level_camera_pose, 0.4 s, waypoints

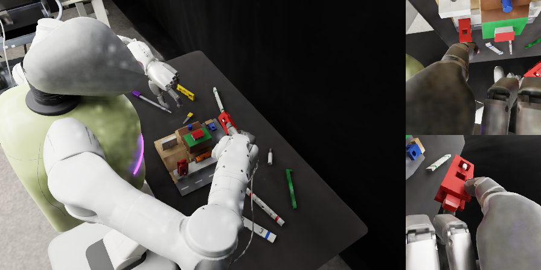R 105 803 637, -42 36 84, -64 -76 0, 24, tips -41 -76 199, -38 -107 197, -20 -74 103, 1 -77 96, 20 -84 87. L -108 801 746, 35 88 -33, 85 -44 -28, 39, tips -48 69 201, -45 116 201, -20 74 102, 0 76 96, 18 82 86. Camera 1023, 0 80 60, 100 0 0
R526701409458536584436424500024t500500500i500500500m500500500r500500500l500500500 L473700436535588467585456472039t500500500i500500500m500500500r500500500l500500500

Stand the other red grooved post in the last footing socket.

R526701409458536584435424500000 L485701439531577444594467507041t500501500i500499500
